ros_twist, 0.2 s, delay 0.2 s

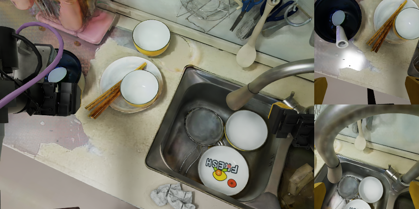R 272 -271 299, 83 1 -56, 1 -100 0, 93. L 274 256 284, 39 -3 -92, -2 -100 2, 90. Camera 69 22 809, 35 1 -94, 6 -100 1

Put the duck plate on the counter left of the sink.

right_twist: {linear: {x: 0.000, y: 0.000, z: 0.000}, angular: {x: 0.00, y: 0.00, z: 0.00}}
right_gripper: {position: 0.093}
left_twist: {linear: {x: -0.015, y: -0.125, z: -0.076}, angular: {x: -0.12, y: 0.20, z: -0.02}}
left_gripper: {position: 0.078}
